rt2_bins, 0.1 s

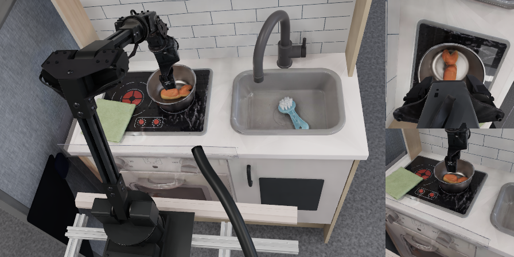R 338 0 146, 3 0 -100, -96 -26 -3, 50. Camera -190 -255 764, 52 24 -82, 15 -97 -18

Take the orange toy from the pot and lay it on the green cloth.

0 128 128 117 128 127 128 0
